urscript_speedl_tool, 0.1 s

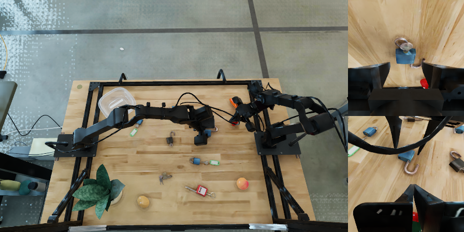R 284 972 421, -74 64 -23, -30 0 95, 0. L 165 1007 379, 58 82 -4, 7 0 100, 57. Camera 1037, -1 91 42, 100 1 0

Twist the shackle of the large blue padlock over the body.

speedl(in_tool([0.000, 0.000, 0.000, 0.00, 0.00, 0.00]), a=5) # right
rq_move(255) # right
speedl(in_tool([0.026, -0.007, 0.037, 0.00, 0.00, 0.00]), a=5) # left
rq_move(90) # left
